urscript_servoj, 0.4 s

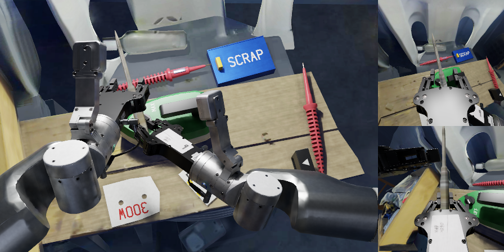R joints 36 33 -75 -111 82 -11 -34, 450 81 218, 76 61 -21, 39 -70 -60, 18. L joints -75 54 79 -121 -119 20 50, 495 91 292, 72 -34 -61, -27 -94 20, 41. Camera 124 68 1119, 32 -7 -95, -22 -97 0
servoj([0.6354, 0.5693, -1.3020, -1.9437, 1.4244, -0.1853, -0.5950]) # right
rq_move(189) # right
servoj([-1.3050, 0.9500, 1.3801, -2.1038, -2.0787, 0.3545, 0.8773]) # left
rq_move(103) # left

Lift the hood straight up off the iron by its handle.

servoj([0.7007, 0.8185, -1.2797, -1.9646, 1.4904, -0.0320, -0.3486]) # right
rq_move(255) # right
servoj([-1.3039, 1.0102, 1.4165, -2.0366, -1.9004, 0.5164, 0.5581]) # left
rq_move(101) # left
